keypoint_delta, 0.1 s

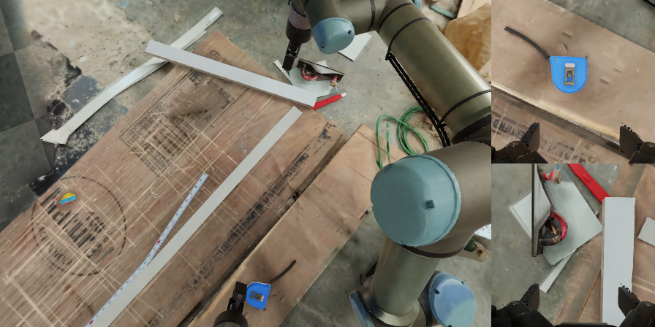R 144 748 472, -1 100 -4, -34 -4 -94, 87. L -31 700 -248, 0 100 0, -29 0 -96, 87. Camera 842, 0 99 17, 100 0 0

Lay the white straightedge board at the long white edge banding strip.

R419504496503498507500501498 L442485502499500496502500505
